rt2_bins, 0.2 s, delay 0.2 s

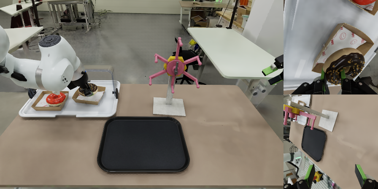R 461 -465 256, 10 68 -72, 27 -72 -64, 87. L 603 260 80, 43 -9 -90, 82 47 34, 32. Camera -56 14 581, 79 -2 -62, -1 -100 2

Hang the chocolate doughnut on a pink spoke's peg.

0 128 128 128 128 128 128 0 128 128 128 128 128 128 254
